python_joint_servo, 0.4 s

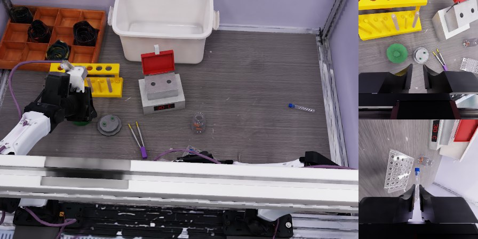R joints 79 62 31 -32 45 -31, 165 -136 111, 75 21 -63, 63 5 77, 11. L joints -10 69 41 -19 11 -8, 298 215 112, 63 -31 -71, -19 -95 24, 30. Camera -391 -88 1284, 50 2 -87, 5 -100 0
right.servo_j([1.372, 1.080, 0.543, -0.550, 0.781, -0.539])
right.gripper.move(0.011)
left.servo_j([-0.170, 1.212, 0.716, -0.323, 0.199, -0.139])
left.gripper.move(0.030)

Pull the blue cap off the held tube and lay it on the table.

right.servo_j([1.462, 1.273, 0.293, 0.420, 1.004, -0.349])
right.gripper.move(0.000)
left.servo_j([-0.403, 1.398, 0.913, -0.533, 0.686, -0.592])
